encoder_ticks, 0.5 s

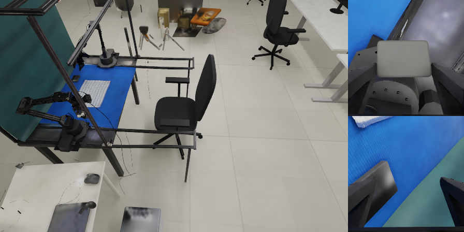R joints -72 -4 52 -105 -58 -24, 212 -220 117, -6 84 -53, 21 53 82, 66. L joints -76 -50 46 1 85 -16, -133 431 201, -13 -7 -99, -49 87 1, 55. Camera -878 1291 1326, 4 -62 -78, -100 -7 0
1226,2001,2643,854,1393,1776,66,1184,1477,2569,2062,3017,1867,55

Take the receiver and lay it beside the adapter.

1396,1976,2639,891,1477,2033,66,1355,1546,2567,2097,2949,1846,48
